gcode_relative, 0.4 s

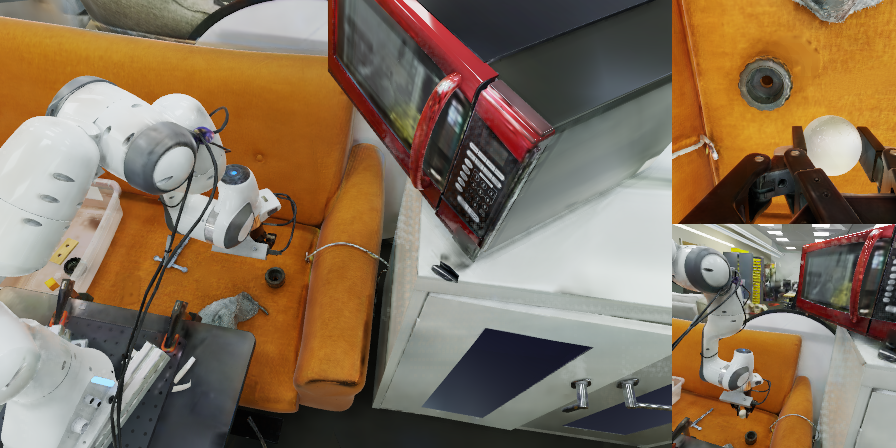R 463 -177 186, 0 2 -100, -1 100 2, 40. Camera -107 -520 1339, 51 10 -85, 19 -98 0

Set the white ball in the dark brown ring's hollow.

G91 G1 X0.1 Y0.2 Z-0.5
